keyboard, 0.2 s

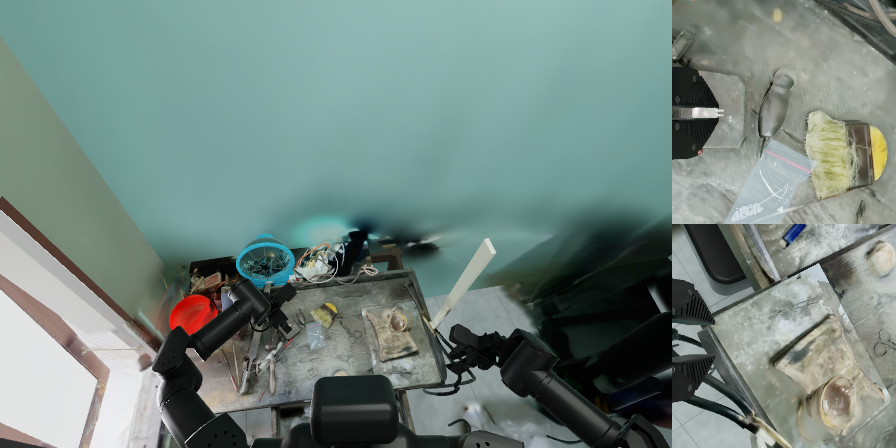R 354 1136 385, -31 94 14, 39 -1 92, 29. L -218 1239 553, 14 98 12, 67 0 -75, 9. Camera 1274, -2 75 66, 100 2 0

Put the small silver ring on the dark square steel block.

L> f2 w1 x9
